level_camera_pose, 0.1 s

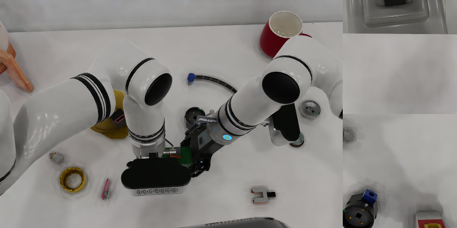R 33 708 242, -37 93 -2, 5 -1 -100, 51. L -37 730 200, 1 99 -14, -100 0 -6, 28. Camera 775, 0 90 43, 100 0 0
R508677311463593498505499400051 L491683300501599486400500494028

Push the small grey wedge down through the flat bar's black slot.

R510670311464593498505499400025 L488675301501599486400500494028
